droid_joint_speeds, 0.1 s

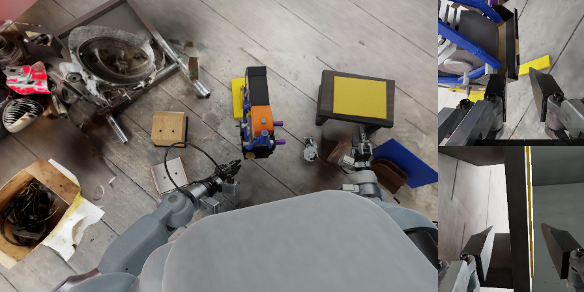R joints -82 43 -12 57 -17 -2 63, 308 -538 123, 96 -26 -15, 13 -7 99, 49. L joints 68 -54 24 -99 44 0 10, 278 -78 159, 41 -75 -52, -70 12 -71, 22. Camera 102 32 1203, 24 -5 -97, -22 -98 0

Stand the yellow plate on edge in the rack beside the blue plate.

[0.23, 0.24, -0.07, -0.47, -0.20, 0.11, 0.24, 0.51, 0.00, 0.00, 0.00, 0.00, 0.00, 0.00, 0.00, 0.78]
